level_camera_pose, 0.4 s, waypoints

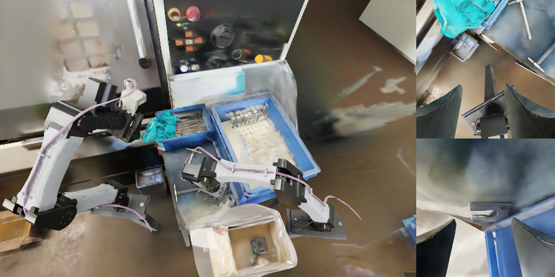R 73 905 221, 11 99 -5, 44 0 90, 67. L -244 638 373, 35 82 46, 79 0 -61, 50. Camera 1043, 1 88 48, 100 -2 0
R518726305511599495544500590067 L439660343535582546579500439050

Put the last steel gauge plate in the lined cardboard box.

R522734306509600496545500589068
